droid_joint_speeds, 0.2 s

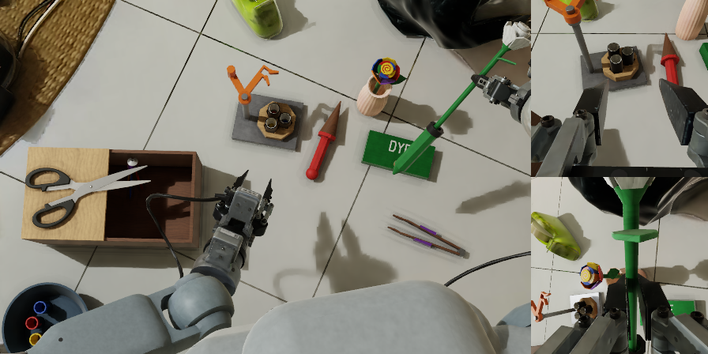R joints -106 23 49 121 120 -20 31, 403 -346 316, 58 20 -79, -37 -80 -48, 9. L joints 51 -41 52 -114 -43 5 -43, 323 31 189, 70 -40 -59, -51 -86 -2, 41. Camera 115 53 1435, 16 -3 -99, -17 -99 0

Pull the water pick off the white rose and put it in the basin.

[0.38, 0.29, -0.56, -0.43, -0.21, 0.00, -1.27, 1.00, -0.37, 0.13, -0.01, -0.49, 0.07, 0.75, 0.07, 0.59]
